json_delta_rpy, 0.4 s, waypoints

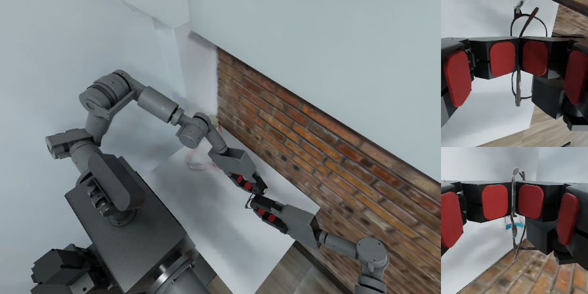R 381 -189 175, -13 84 -53, -4 53 85, 1. L 433 -150 179, 18 -52 -83, 13 -83 55, 1. Camera 86 -283 1106, 37 38 -85, 72 -69 0

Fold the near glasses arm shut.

{"right": {"position": {"x": -2.7, "y": 1.0, "z": 1.2}, "rotation": {"roll": 0.3, "pitch": 0.4, "yaw": 0.2}, "grip": 0.00}, "left": {"position": {"x": -17.8, "y": 21.3, "z": 35.1}, "rotation": {"roll": -0.2, "pitch": 2.8, "yaw": 2.0}, "grip": 0.00}}
